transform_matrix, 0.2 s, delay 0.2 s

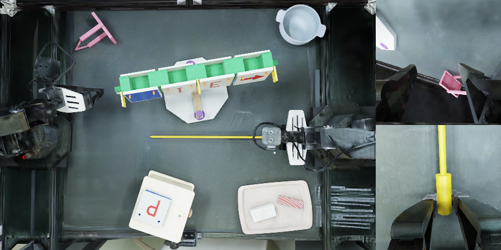R -3 -276 23, 0 25 -97, 100 -1 -1, 16. L 135 279 103, 46 -41 -78, 16 91 -38, 62. Camera 4 -9 862, 4 1 -100, 0 -100 -1
right matrix: 0.016 1.000 -0.003 -0.003 0.967 -0.014 0.254 -0.276 0.254 -0.007 -0.967 0.023; gripper: 0.016
left matrix: -0.872 0.163 0.462 0.135 -0.050 0.909 -0.415 0.279 -0.487 -0.385 -0.784 0.103; gripper: 0.062

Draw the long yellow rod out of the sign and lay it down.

right matrix: 0.005 1.000 -0.004 -0.004 0.970 -0.004 0.242 -0.282 0.242 -0.005 -0.970 0.019; gripper: 0.000
left matrix: -0.872 0.164 0.462 0.135 -0.050 0.908 -0.416 0.279 -0.488 -0.385 -0.783 0.103
